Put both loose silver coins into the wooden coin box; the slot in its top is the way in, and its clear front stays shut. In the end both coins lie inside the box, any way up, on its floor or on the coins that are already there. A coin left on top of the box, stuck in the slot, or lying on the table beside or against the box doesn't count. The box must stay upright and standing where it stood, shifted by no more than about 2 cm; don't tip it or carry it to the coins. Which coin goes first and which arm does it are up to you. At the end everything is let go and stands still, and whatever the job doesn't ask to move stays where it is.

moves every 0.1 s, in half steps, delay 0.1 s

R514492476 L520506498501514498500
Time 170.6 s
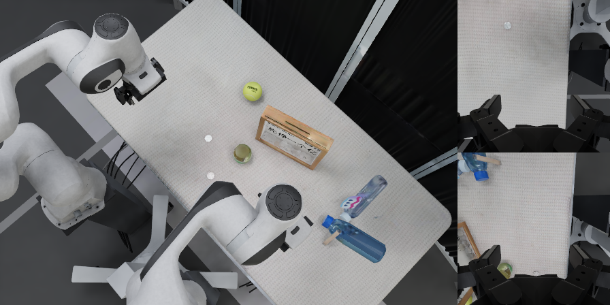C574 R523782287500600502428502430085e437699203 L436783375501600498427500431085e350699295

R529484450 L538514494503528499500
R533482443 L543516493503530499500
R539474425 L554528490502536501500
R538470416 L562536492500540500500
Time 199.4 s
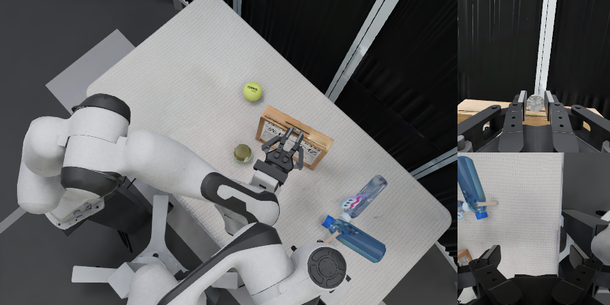C574 R539772258500600502428502430085e433701201 L545794351549500587587492451023e430710315

L497498498
L497498498
L497498498
L497498498
L497498498
L496498500
L496498500
L496498500
L496500500
L496500500
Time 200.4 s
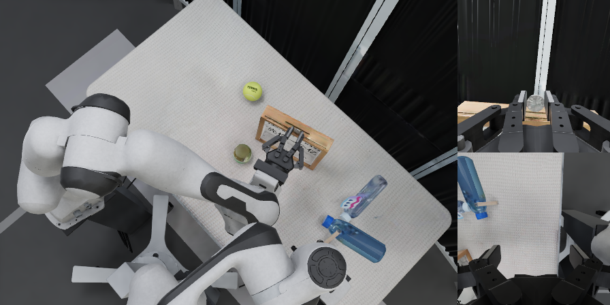C574 R539772258500600502428502430085e433701201 L545794351549500587587492451023e430710315

L496502500
L496502500
L496502500
hold
hold
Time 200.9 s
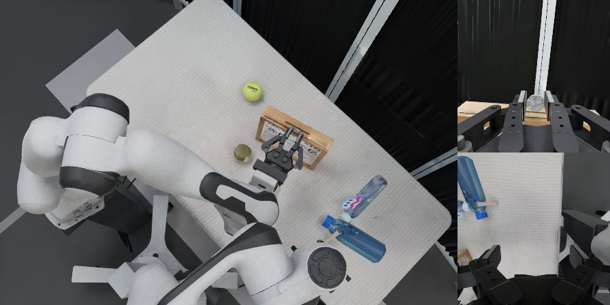C574 R539772258500600502428502430085e433701201 L544794351549500587587492451023e429710315

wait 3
L503502511
L505502519
L505502519
L507506523
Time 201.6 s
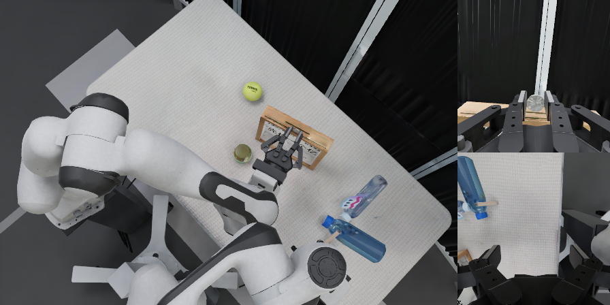C574 R539772258500600502428502430085e433701201 L544794352549500587587492451023e429710315

L508510521
L509512519
L510516515
L511522513e513512489
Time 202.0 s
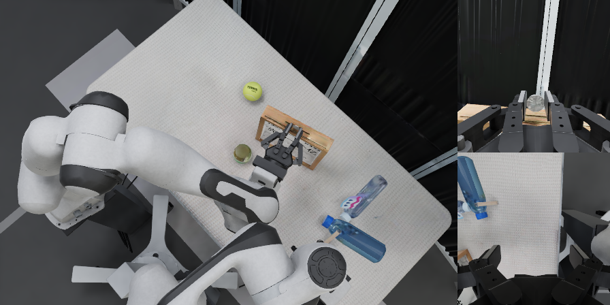C574 R539772258500600502428502430085e433701201 L544794354549500587587491452023e429710316

L510524511e514512485
L509520508
L510516503
L510516499
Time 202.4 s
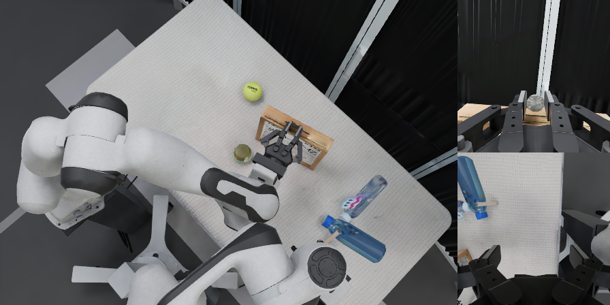C574 R539772258500600502428502430085e433701201 L544795356549500587587491451023e429710315

L510514499
L510514499
L509514501
L509512501
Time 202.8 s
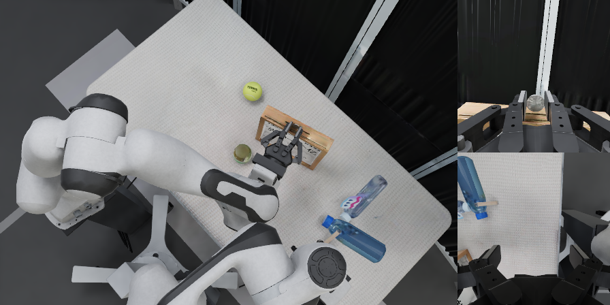C574 R539772258500600502428502430085e433701201 L544795355550500587587491451023e429710315

L509506501
L509502501
L509498501
L506496501
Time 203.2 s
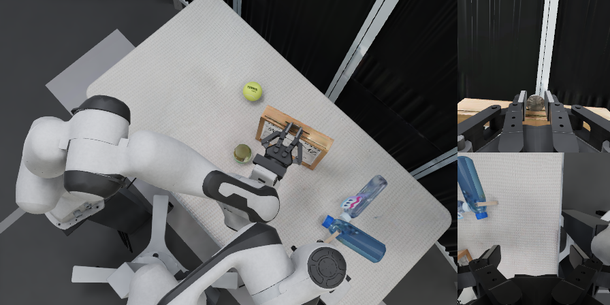C574 R539772258500600502428502430085e433701201 L545797355550500587587492451023e430711314

hold
hold
hold
hold
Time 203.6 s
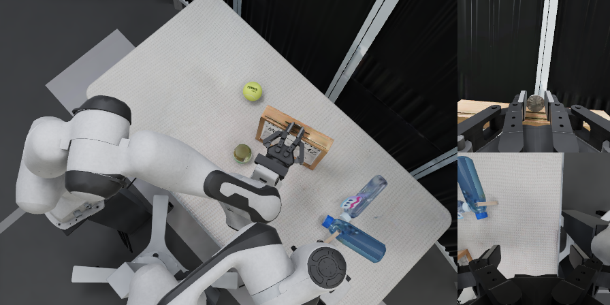C574 R539772258500600502428502430085e433701201 L546796355550500587587491451023e431711314

hold
L497504501
L497508501
L497512501
L497514501
L497510501
L497506501
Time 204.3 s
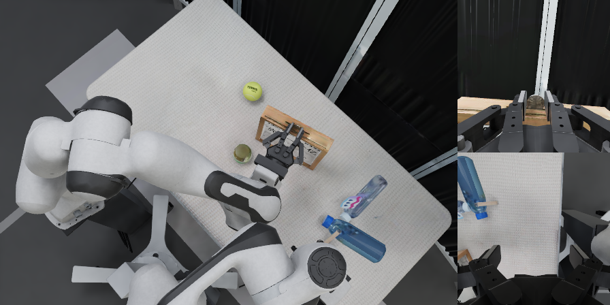C574 R539772258500600502428502430085e433701201 L545798355550500587587492451023e431712314

hold
hold
hold
hold
L500498500501498498520
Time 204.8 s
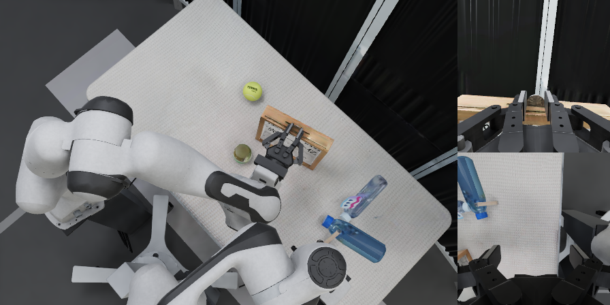C574 R539772258500600502428502430085e433701201 L545799355550501587587492451023e432712314

L500498500501498498520
L500498500501498498520
L498498499501498498511
hold
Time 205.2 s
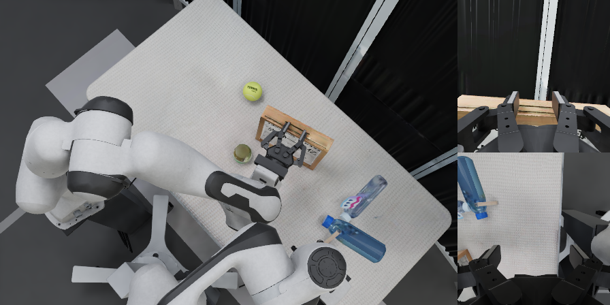C574 R539772258500600502428502430085e433701201 L545798355549501587587492451042e432712314

hold
hold
hold
hold
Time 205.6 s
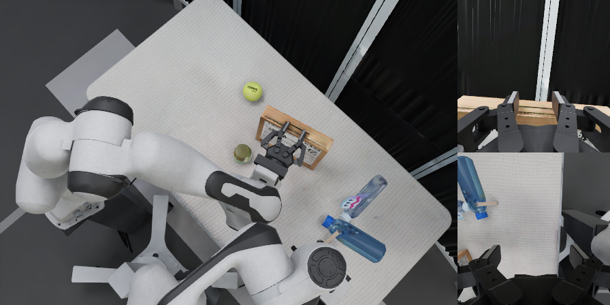C574 R539772258500600502428502430085e433701201 L545798356549500587587492451042e432712314

hold
hold
hold
hold
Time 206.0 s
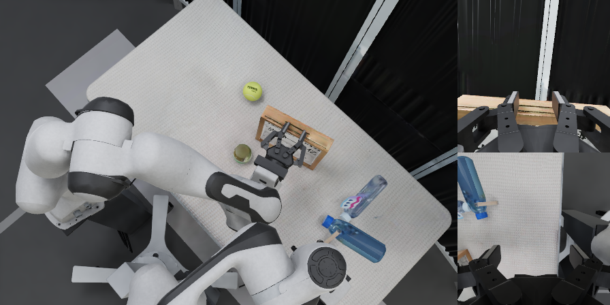C574 R539772258500600502428502430085e433701201 L545798355549500587587492451042e432712314

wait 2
L498490499
L496480495
L488462481
L480446467
L464446455484496500500
L448452451469492498500
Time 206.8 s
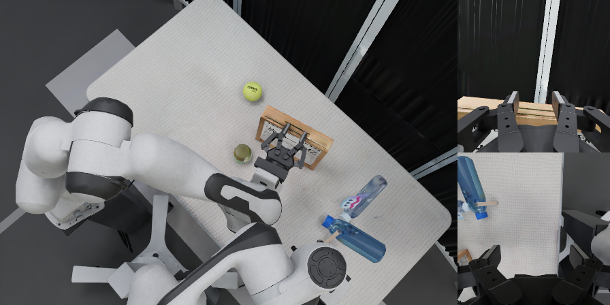C574 R539772258500600502428502430085e433701201 L545796353548500588587489453042e431711313

L435460453458488496500
L430470457452488495500
L428478465450488494500
L427486471448488493500
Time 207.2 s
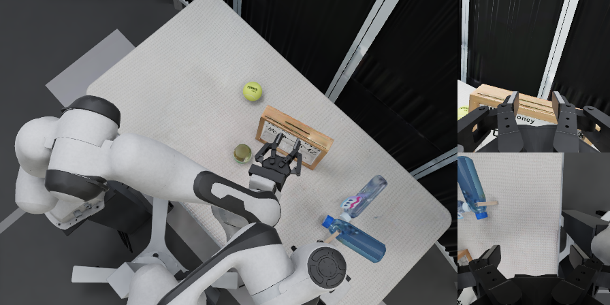C574 R539772258500600502428502430085e433701201 L538792345539516591591477465042e424706312

L425494477448488490500
L423498481449488489500
L424502483450486487500
L423504485450484487500
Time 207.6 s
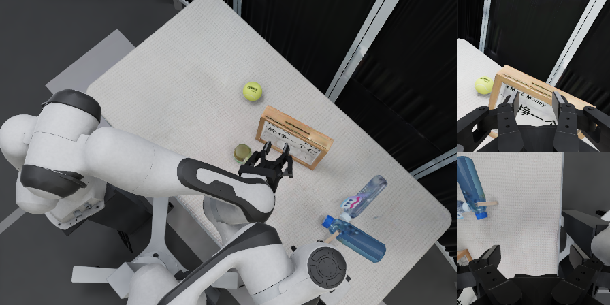C574 R539772258500600502428502430085e433701201 L530791340532537587592465482042e415700313

L423508485450482487500
L425510486450480487500
L424512488451480485500
L425514489452478483500
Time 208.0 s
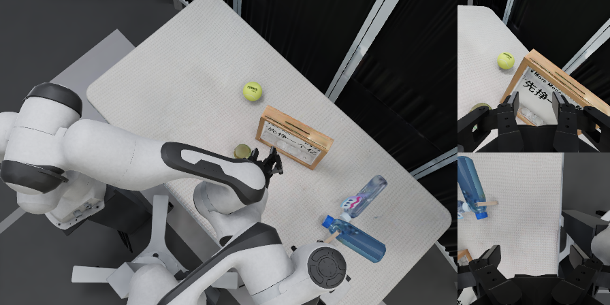C574 R539772258500600502428502430085e433701201 L522793337524555580591459500042e408697314

L424516491452478483500
L425518493454476484500
L426522496455474485500
L429524498456472484500
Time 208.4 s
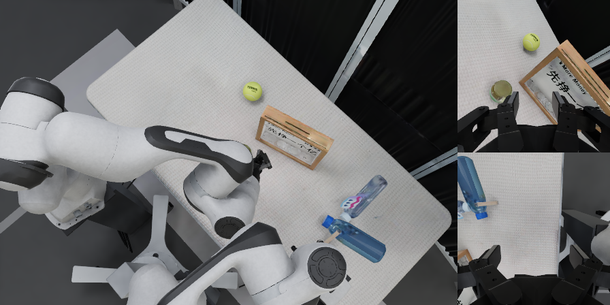C574 R539772258500600502428502430085e433701201 L512798334516574566586457527042e400694316

L431528499456470484500
L433532500456470484500
L434534501458468485540
L434536501460466486540
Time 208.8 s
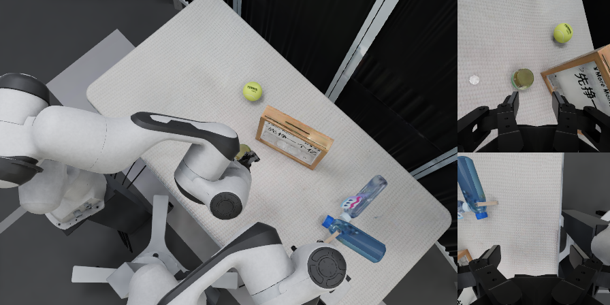C574 R539772258500600502428502430085e433701201 L505802332510585552578461548042e395693317

L437540500461464487540
L442542501464462486528
L444546500464462486515
L448550502466460487500
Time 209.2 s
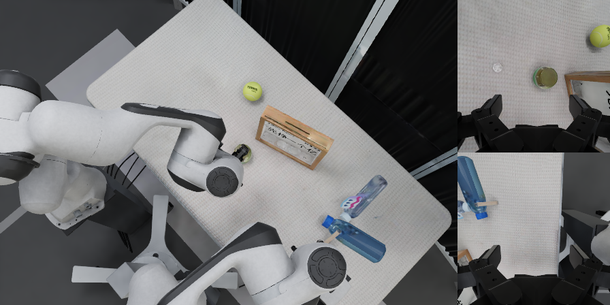C574 R539772258500600502428502430085e433701201 L497811331504594533563472572084e392692318

L451554501468458488500
L454556503469458489500
L461560503471458490500
L467560504476462493500
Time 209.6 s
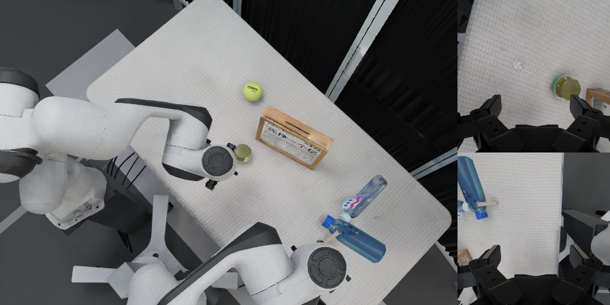C574 R539772258500600502428502430085e433701201 L490819330500599517544485589085e392692319

L476554505481468493500
L485550505485474494500
L493542505490478494500
L493534508491482495500
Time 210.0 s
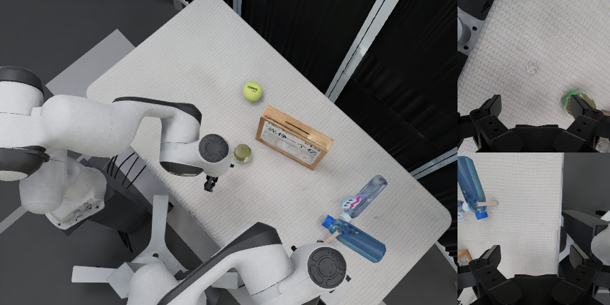C574 R539772258500600502428502430085e433701201 L487827329498600506528495596085e395692320

L495528509494486494500
L495524509496488495500
L497522510497490494500
L495522509497490494500
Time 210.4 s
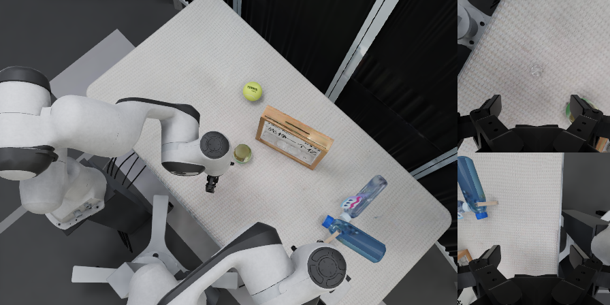C574 R539772258500600502428502430085e433701201 L486831329497600502521498598085e398693321

L497522510497490494500
L496516511497494494500
L497510512500496493500
L497506512500498493500
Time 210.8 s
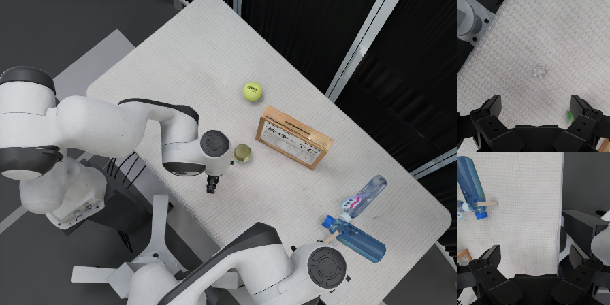C574 R539772258500600502428502430085e433701201 L486834328497600500516501599085e400694321

L497502512501500494500
L497502512501500494500
L497502512501502494500
L496502511501502494500
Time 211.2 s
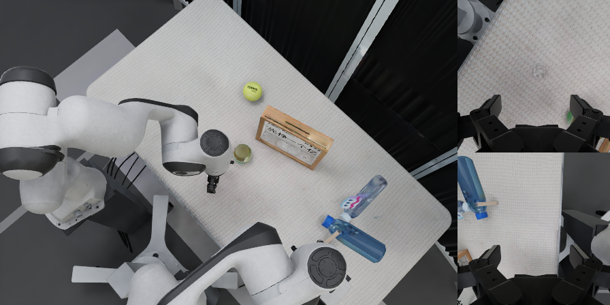C574 R539772258500600502428502430085e433701201 L486834328497600499515501599085e400694321

L495500509
L495498504
L498494503
L499492502
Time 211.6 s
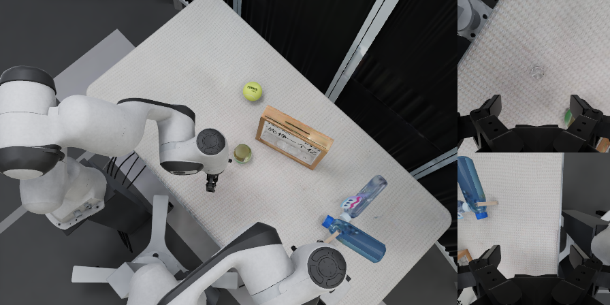C574 R539772258500600502428502430085e433701201 L485835329499600500514500599085e400694321

L499492502
L499492502
L499492502
L497494501
